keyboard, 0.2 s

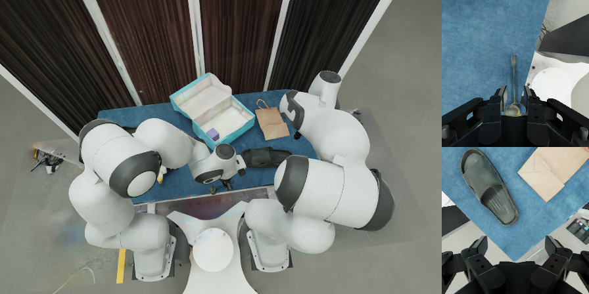R 349 893 554, 0 100 0, 55 0 84, 85. L 11 1075 378, 0 100 0, 39 0 -92, 26. Camera 1133, -1 88 47, 100 1 0

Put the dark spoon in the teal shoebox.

L> f10
